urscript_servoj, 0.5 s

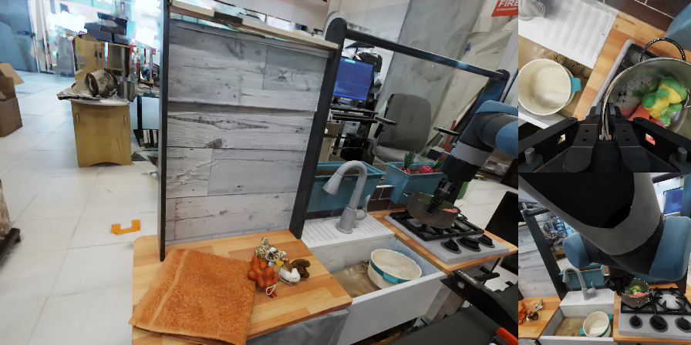R joints -215 -41 90 -141 -82 -61, 661 -257 220, 11 8 -99, 45 -89 -3, 7. Camera 268 480 504, 84 -39 -37, -36 -92 15
servoj([-3.7498, -0.7210, 1.5668, -2.4610, -1.4396, -1.0724])
rq_move(235)

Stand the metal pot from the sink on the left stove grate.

servoj([-3.7499, -0.7103, 1.5604, -2.4653, -1.4397, -1.0724])
rq_move(191)
